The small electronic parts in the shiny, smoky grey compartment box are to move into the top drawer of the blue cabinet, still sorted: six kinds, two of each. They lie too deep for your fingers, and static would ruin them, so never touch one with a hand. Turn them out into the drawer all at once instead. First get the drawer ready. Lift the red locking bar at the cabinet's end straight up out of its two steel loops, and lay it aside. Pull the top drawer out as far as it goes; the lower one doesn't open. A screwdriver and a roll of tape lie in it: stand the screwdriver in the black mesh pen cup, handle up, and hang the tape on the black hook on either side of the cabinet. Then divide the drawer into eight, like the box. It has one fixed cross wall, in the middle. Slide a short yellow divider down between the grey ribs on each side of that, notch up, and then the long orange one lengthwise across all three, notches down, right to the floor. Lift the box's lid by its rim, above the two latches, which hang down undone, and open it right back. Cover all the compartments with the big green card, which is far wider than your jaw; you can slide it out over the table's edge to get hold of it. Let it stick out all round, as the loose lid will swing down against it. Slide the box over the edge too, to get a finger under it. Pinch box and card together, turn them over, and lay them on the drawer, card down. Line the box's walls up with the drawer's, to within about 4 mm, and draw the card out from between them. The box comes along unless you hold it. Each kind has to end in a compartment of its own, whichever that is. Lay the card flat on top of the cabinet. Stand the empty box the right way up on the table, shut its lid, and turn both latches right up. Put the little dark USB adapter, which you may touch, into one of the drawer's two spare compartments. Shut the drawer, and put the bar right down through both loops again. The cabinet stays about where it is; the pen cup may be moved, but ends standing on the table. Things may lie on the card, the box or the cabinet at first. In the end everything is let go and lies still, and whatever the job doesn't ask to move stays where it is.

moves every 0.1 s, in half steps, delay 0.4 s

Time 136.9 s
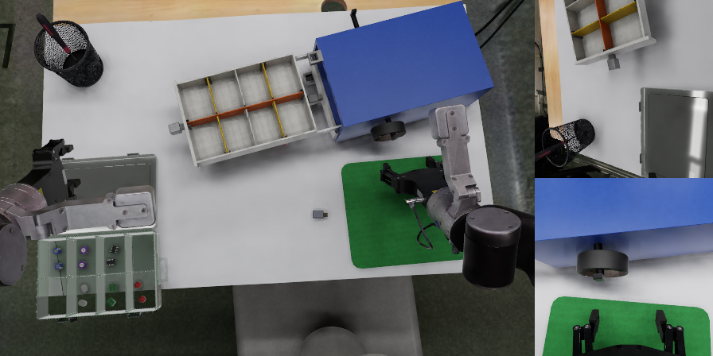C580 R562696293492583556599501512068e642637226 L430668285497586550506550414045e418597175

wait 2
R499518508
R497534516
R498536512
R497528508
R497516504
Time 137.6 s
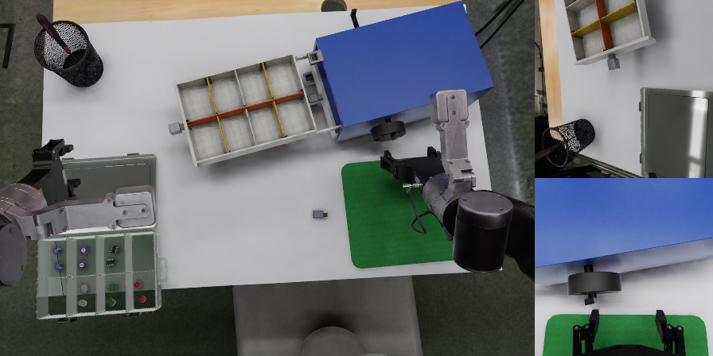C580 R563697297495583556600500509068e639639228 L430668285497586550506550414045e418597175

R500506502
hold
hold
R500504500
R500508500
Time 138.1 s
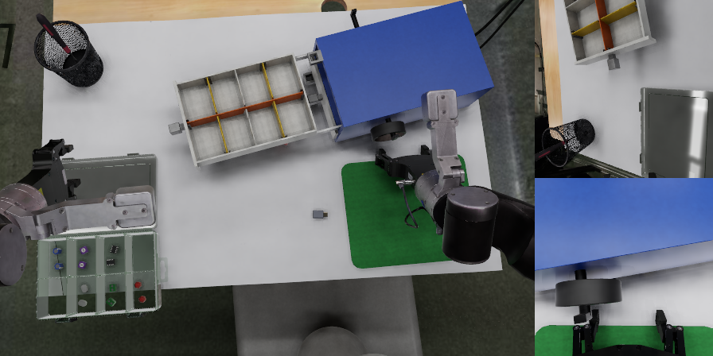C580 R562703299495583556600500509068e637640228 L430668285497586550506550414045e418597175

R500510500
R498512498
R499514496
R500500500500500500500
R500500500
hold
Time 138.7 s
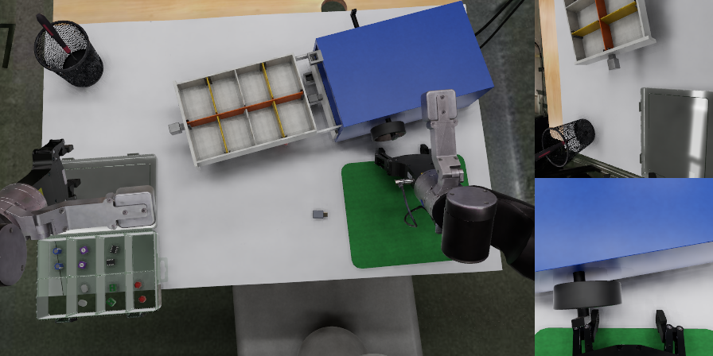C580 R562704300495582557600500508068e637640228 L430668285497586550506550414045e418597175

hold
hold
R503502484
R505502470
R504506460498502500500
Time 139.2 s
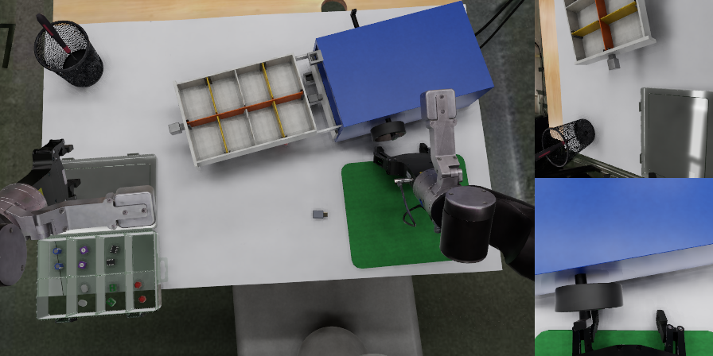C580 R562704300495582557600500508069e637640228 L430668285497586550506550414045e418597175

R505508458
R503510470
R505510470e500508474
R505508466e501510470
R501508466494502499500
R502506474
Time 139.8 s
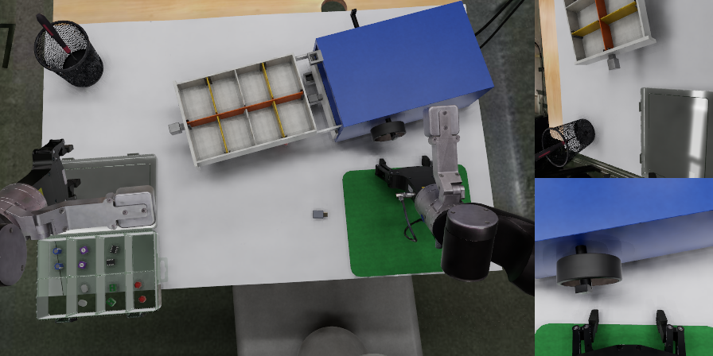C580 R562704294496582558600500507069e638641225 L430668285497586550506550414045e418597175

R500506476
R502506476
R503506478
R503506478e498508473
R503508480e495510471
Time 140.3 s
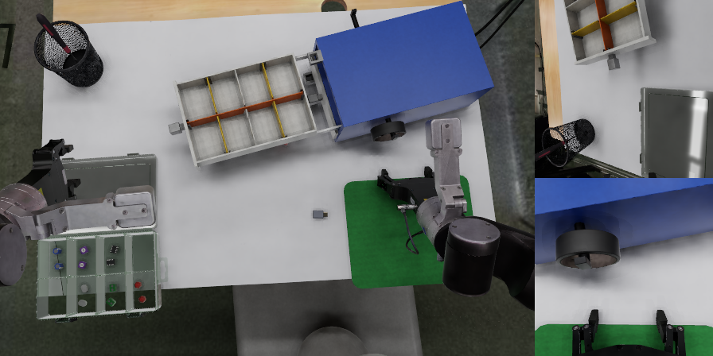C580 R563704289497582557600500506069e639642220 L430668285497586550506550414045e418597175

R501508484
R500508488
R500506490
R500504490
R500500500500500500500
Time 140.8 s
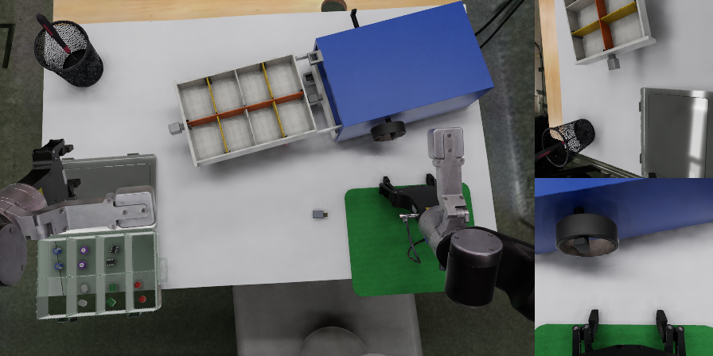C580 R564704286497582557600500506069e639642217 L430668285497586550506550414045e418597175

R500500500
hold
hold
hold
hold
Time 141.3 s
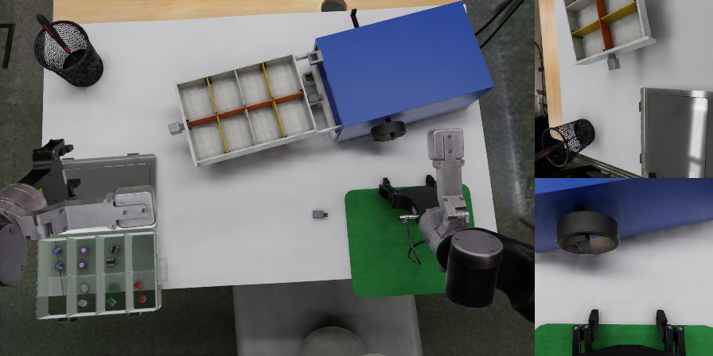C580 R564704286497582557600499506069e639642217 L430668285497586550506550414045e418597175

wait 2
R498482512
R498464526
R491418507494498513460
R486388475488498526460
R485416441480500549471e558462444
R480458412469502566490e585432414
R495486406470508562500
R503494419479512555500
R510502423482514550500
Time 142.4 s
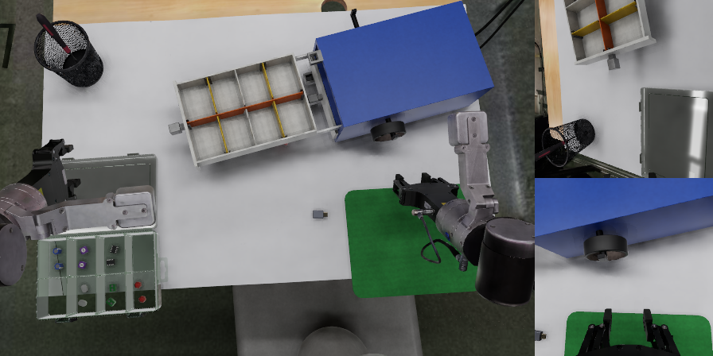C580 R559686281477585547597523507030e646636214 L430668285497586550506550414045e418597175

R516504426485516546500
R523508431489520545500
R529512432491522543500
R537516431496524540500
R543514434500528540500e496474447
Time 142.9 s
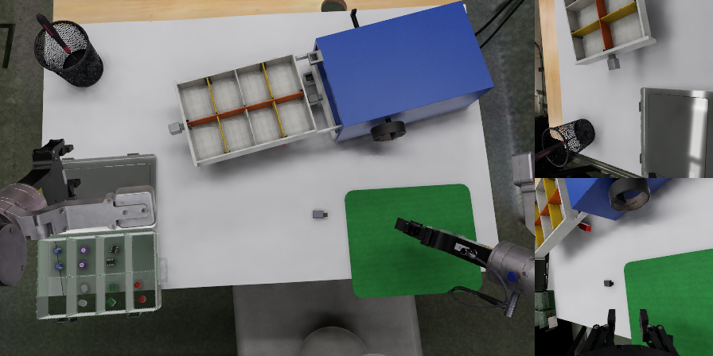C580 R556681262436567538569572489028e662615197 L430668285497586550506550414045e418597175

R556520430504534539500e482494422
R565522434508540538500
R575532427513542530500
R582536428520544527500
R573556437521540520500
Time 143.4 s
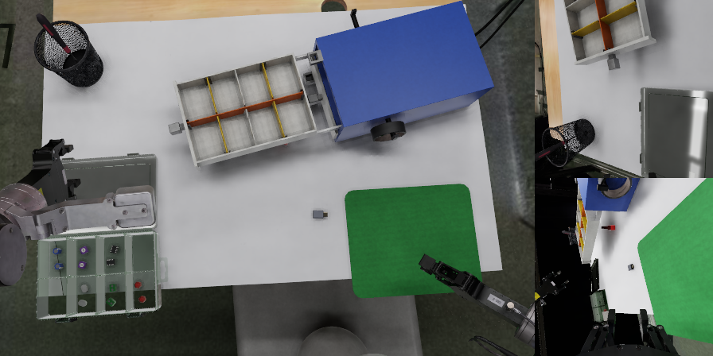C580 R565681248426535558528594480028e664603186 L430668285497586550506550414045e418597175

R560570453523536510500
R530574489519524505500
R504580515512514502500e415586484
R493558529508508501500e436566498
R493542529504506501500
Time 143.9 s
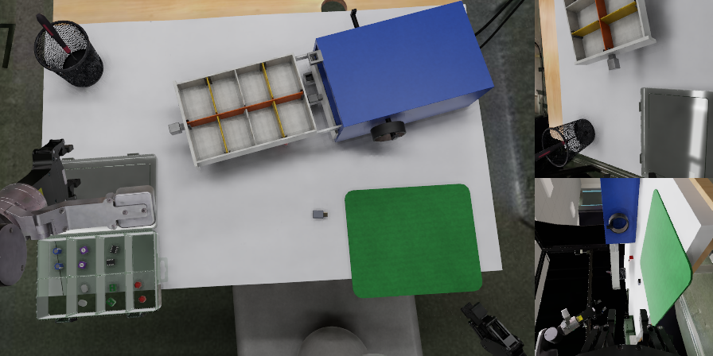C580 R583689232444507582502600492028e651612166 L430668285497586550506550414045e418597175

R497520520
R498504510
hold
hold
hold
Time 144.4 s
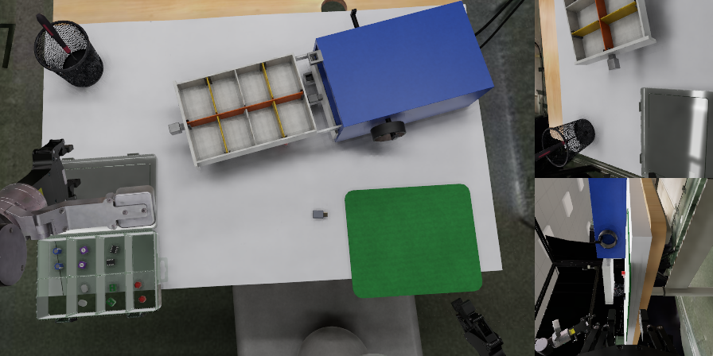C580 R584705234452500588500600500028e635629163 L430668285497586550506550414045e418597175

R489500520
R480500537
R477496545
R477496541
R486496526
R496496512
hold
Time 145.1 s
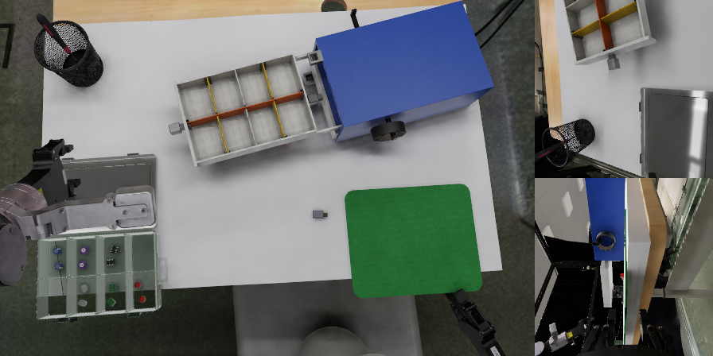C580 R582705238452500588500600500028e634630164 L430668285497586550506550414045e418597175

hold
R500498502500500502471
R500498502500500502471
R500498502500500500483
hold
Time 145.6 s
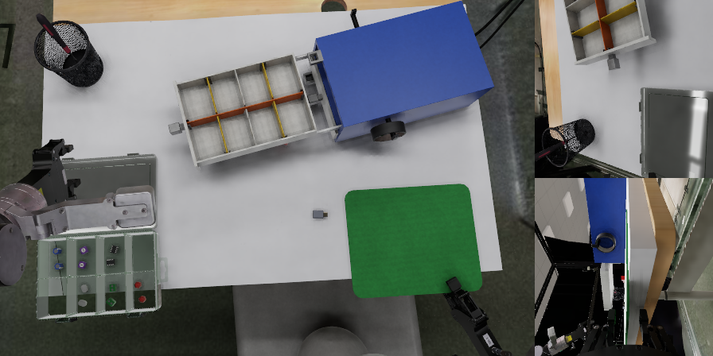C580 R580705242452500588500600500028e634632165 L430668285497586550506550414045e418597175

hold
hold
hold
hold
hold
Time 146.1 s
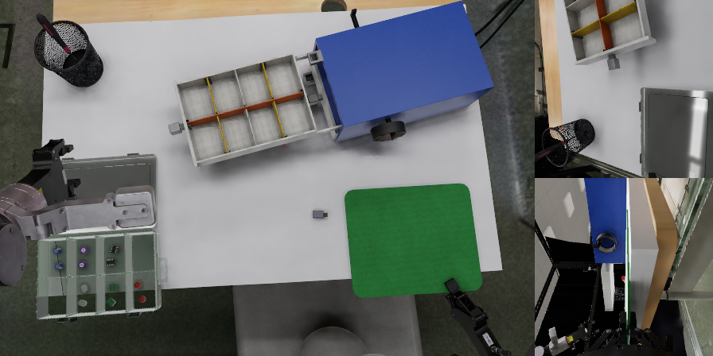C580 R580705243452500588500600500002e635630165 L430668285497586550506550414045e418598174

hold
R500476500 L521492497503510494483
R500450500 L539484494506518487483
R500410500502496498498 L571472489512528476490
R498380502505494497498 L595460487517538468500
R491366509516484488498e558414489 L607454487522542465500
R481364515523476481498e560416508 L611454487524542465500
R479376529535472473498 L613456488524540465500
R468386533542464466498 L615458490526540466500
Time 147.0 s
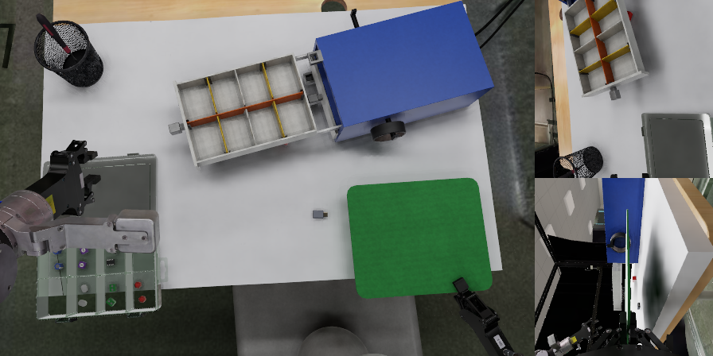C580 R579688244451499587501600502002e643621164 L445662283523580555495557418028e421600170

R467408539546466463498 L612462496525536468500
R465426539551468462498 L612464498525534470500
R467442541553472460498 L597472503520526477500
R469448544555476460498e518500539 L580478509515518482500
R469456542557480462498e509510530 L557486511510512489500
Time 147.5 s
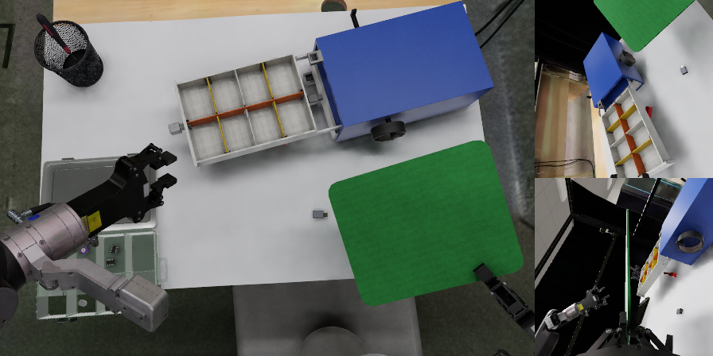C580 R573660250430491571520593532002e656606169 L473651281563555555489576436028e423604167

R471462544558484465498 L539494512505506495500
R470466546560486465498 L517498507
R470470546560486465498 L504500501
R470474546562488467498
R469478544564490468498
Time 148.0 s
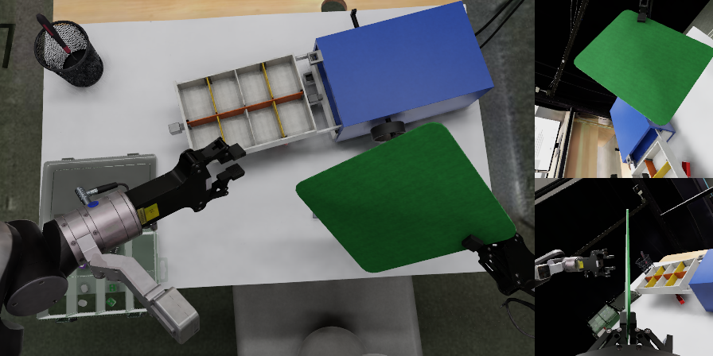C580 R564648259412492548536554576002e663604181 L494645282580535548493586450028e420606176

R470482546564492470498
R470486546561494471498
R472492546561494473498
R475494543559494475498
R475498545558494477498
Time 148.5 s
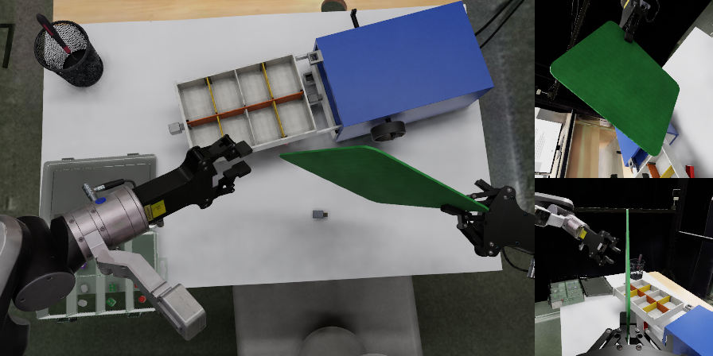C580 R556643269406500534534492594002e663612190 L495645283581535548493586450028e420606177

R473504542560494477498
R473510540556496481498
R476516537549496484498
R483522528532496489498
R489526518517498495498
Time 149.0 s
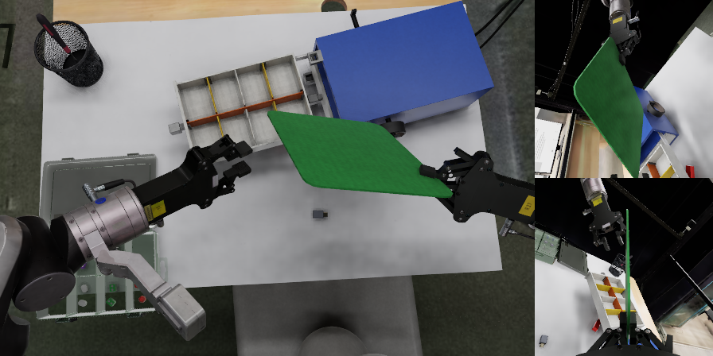C580 R548644280405508529516431571002e657625197 L495645283581535548493586450028e420606177

R494516509509500497498
R499502506
hold
hold
hold
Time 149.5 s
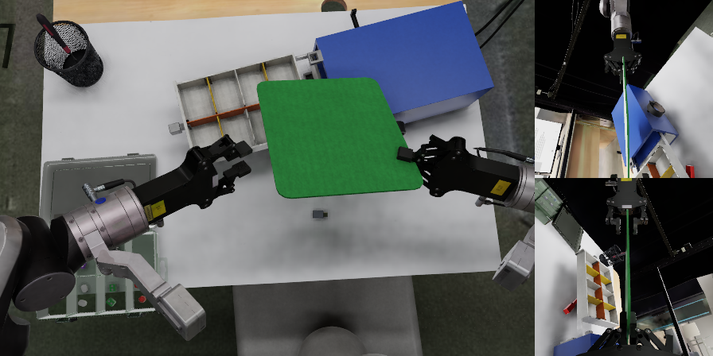C580 R544650285405510528506414551002e650633201 L495645283581535548493586450028e420606178

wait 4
L513506510
L525512518
L537514524
L542516529
L532512525500502500500
L523506518
L512502512
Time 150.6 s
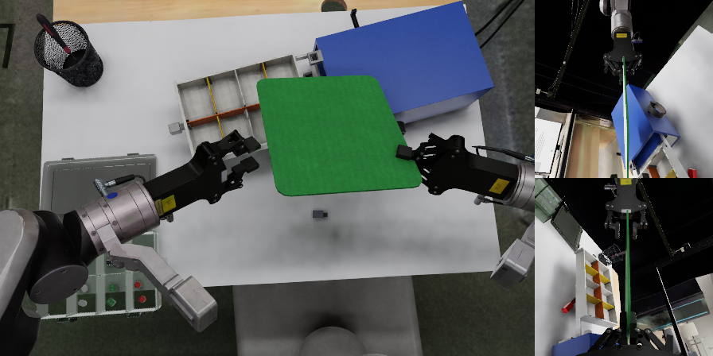C580 R544650285405510529507414550002e650634201 L499647285580535548493586450028e419607181

L505500505
L500500502
hold
L498500500498500502472
L498500500498500502472
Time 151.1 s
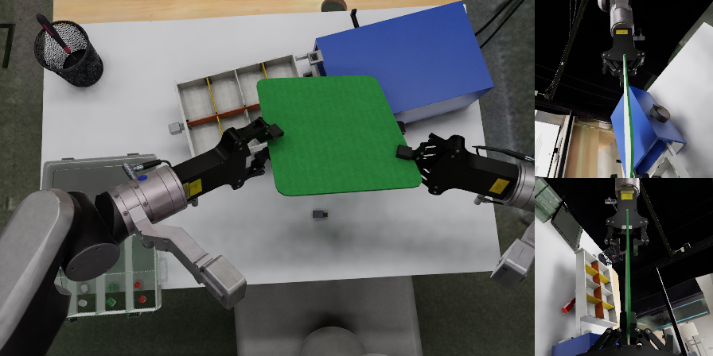C580 R544650285405510529507414550002e650634201 L505649290581534548493586450028e420613187

L500500500500500500484
hold
hold
hold
hold
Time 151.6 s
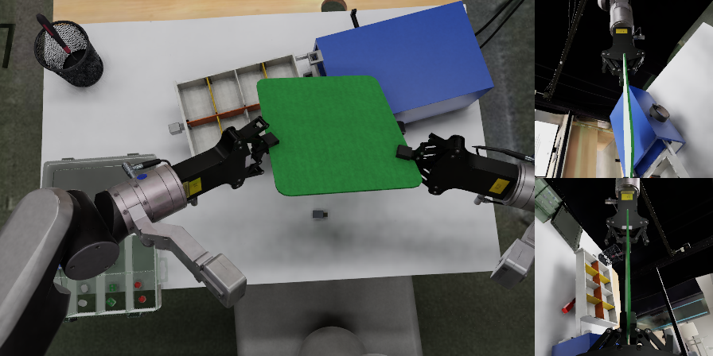C580 R544650285405509529507414550002e650634201 L505649290581535547492586449002e420613187

hold
hold
hold
R498500500500500500516
R500500500500500500516
R500500498500500500513
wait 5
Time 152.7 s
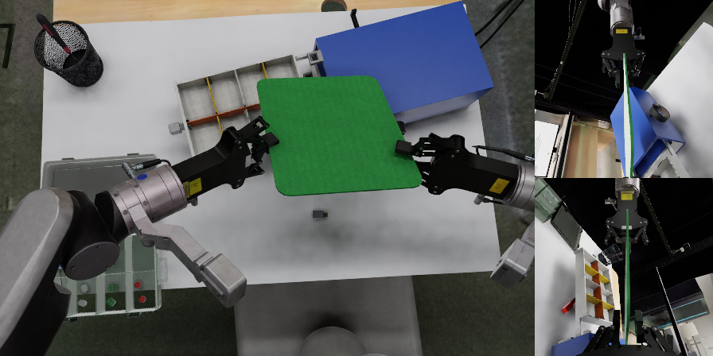C580 R544650285405509529507414550017e651633200 L505649290581535547493586449002e420613187

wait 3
R523498494
R549496488
R558502489503502492500
R558506491506504487500
R540516515521510467500 L486494500501486494499
R522528538535516447500 L473488502502474488499
R510518540532512450500 L447500491503458482499
R506514535527508456500 L425506488506444477499
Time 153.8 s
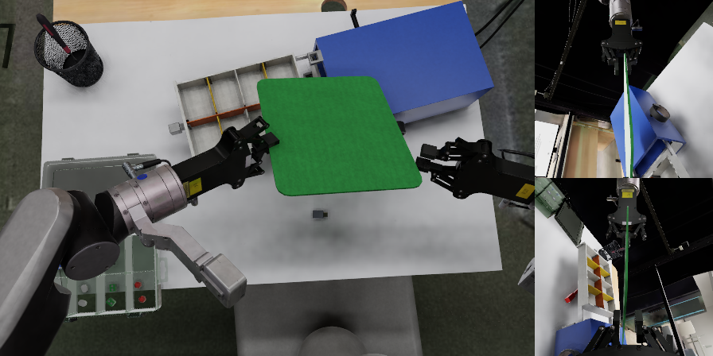C580 R555649284406512531504412547017e655628198 L505649290581535547493586449002e421613184

R504510527520504467500 L412524470503436480499
R499504516514502478500 L403528462505432485499
R500502510506500489500 L395534447504432490499
L389540434505430497499
L392542418503434507499
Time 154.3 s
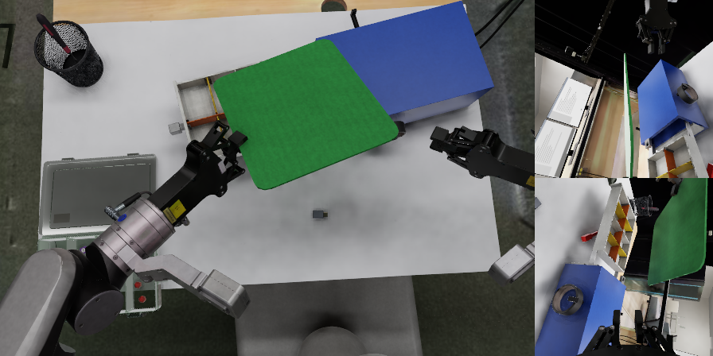C580 R559655292420539546470408526017e657625197 L492647290562521575522588457002e427612169

L401546407502438511499
L409544398501442516499
L416548391499446520499
L425548385498452526499
L434548380497456530499
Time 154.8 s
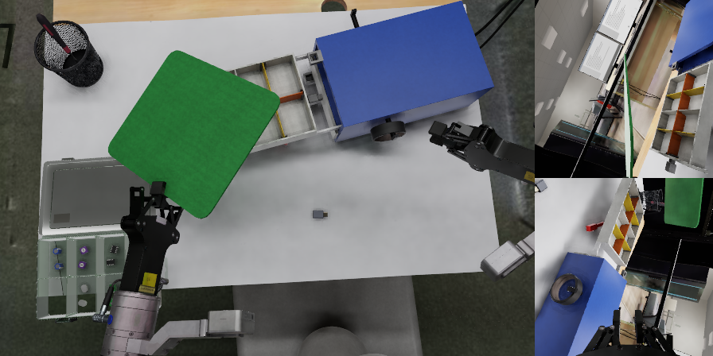C580 R559655294423542547464409522017e657625199 L462656272502512599541590488002e455609139

L448554384495464532499
L457560390493470531499
L471562414494478525499
L484562439495486519499e500534514
L492558464498492512499e479538517
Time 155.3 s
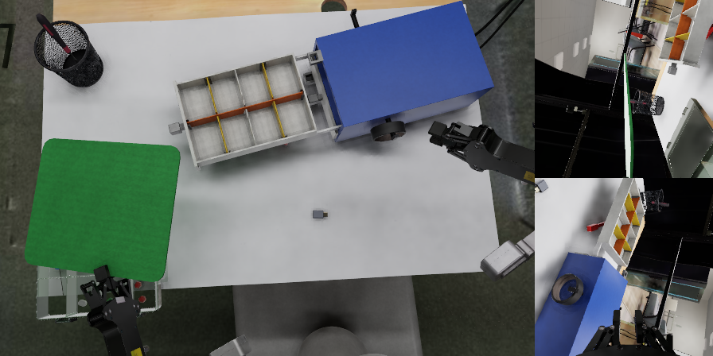C580 R559656294423543547464410522017e657625199 L443666243459505591517598502002e476606131

L497558481497498508499
L499548494
L500542498
L502522500
L502506502
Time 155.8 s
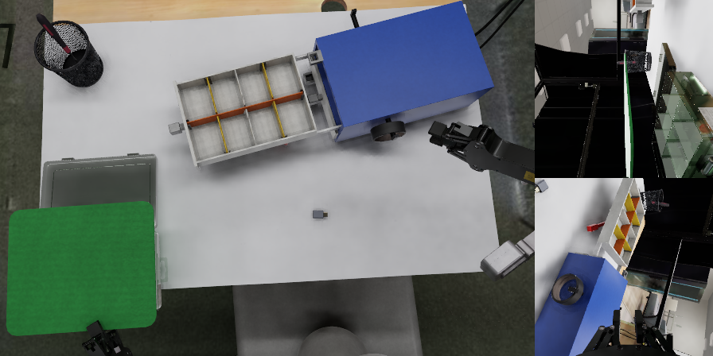C580 R559656294423543547464410522017e657625199 L438680228447501585502600500002e481611132

hold
hold
L500520500
L500540498
L500538500
